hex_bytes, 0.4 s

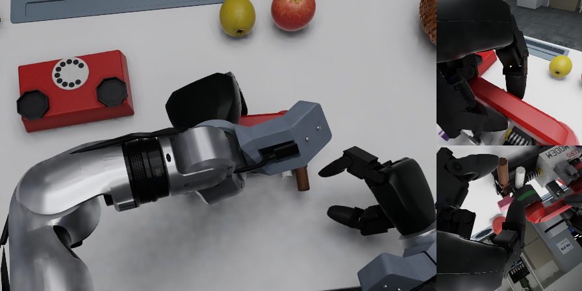R 149 687 184, -76 61 24, -26 -61 74, 46, tips 3 55 130, 1 110 124, -41 42 60. L 32 650 262, 31 95 8, 9 5 -99, 23, tips 6 -68 119, 2 -105 125, -40 -49 61. Camera 776, 0 94 34, 100 0 0

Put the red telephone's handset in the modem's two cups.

8008008008008008007B08008008008008008008008008007E380B83A7C88257DCEFE800800800800800800800800800
